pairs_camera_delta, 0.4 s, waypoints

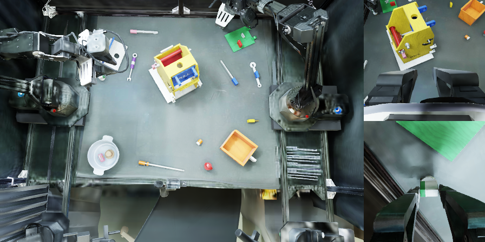R 178 -429 1134, 2 18 98, -47 87 -15, 22. L -205 -163 786, 63 8 77, 10 98 -18, 21. Camera 1064, 1 -19 -98

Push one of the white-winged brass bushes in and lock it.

R: position x=-1 y=-5 z=-19 rotation rx=+0.0 ry=+0.0 rz=+0.1 grip=-22 | L: position x=+44 y=-5 z=+24 rotation rx=-1.2 ry=-12.6 rz=+3.9 grip=-21
